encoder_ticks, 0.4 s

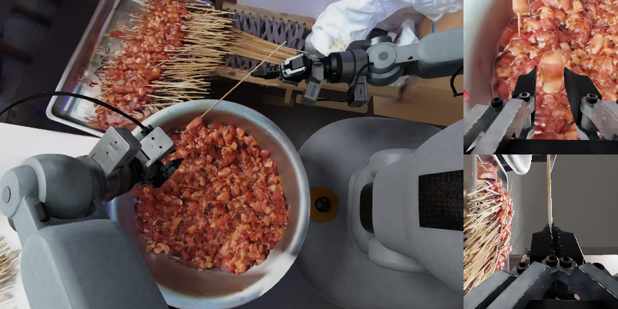R joints -118 68 40 123 -71 6 27, 328 -266 447, 98 18 1, 0 0 100, 2. L joints 140 77 -94 -64 -47 -3 73, 477 -62 446, -32 -35 -88, -75 67 1, 24. Camera 350 40 1076, 2 -18 -98, -99 -10 0
702,2820,2507,3446,1239,2112,2351,2,3638,2925,973,1320,1514,2011,2880,24

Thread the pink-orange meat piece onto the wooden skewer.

702,2820,2507,3446,1239,2112,2351,0,3636,2957,984,1370,1492,1998,2888,22
